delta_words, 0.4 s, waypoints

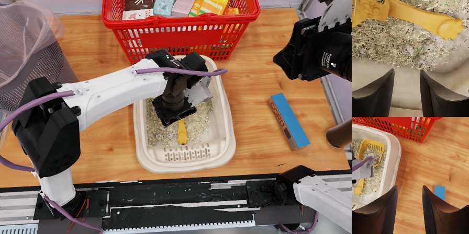R 220 366 287, -31 52 80, 93 0 36, 31. L -35 635 258, 6 100 3, 45 0 -89, 37. Camera 717, 0 92 39, 100 0 0

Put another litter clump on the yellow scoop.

R right 0 close 1 L left 2 down 71 near 1 tipaway 0 open 1
